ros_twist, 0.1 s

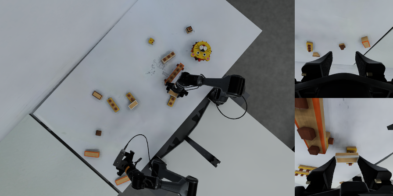R 220 -116 44, -8 36 -93, -97 -26 -1, 63. L 213 366 168, 56 10 -82, -18 98 -1, 54. Camera 284 52 1340, 3 -3 -100, -75 -66 0

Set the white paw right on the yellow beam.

right_twist: {linear: {x: 0.004, y: 0.000, z: 0.005}, angular: {x: 0.00, y: 0.00, z: 0.00}}
right_gripper: {position: 0.022}
left_twist: {linear: {x: 0.000, y: 0.000, z: 0.000}, angular: {x: 0.00, y: 0.00, z: 0.00}}
left_gripper: {position: 0.055}
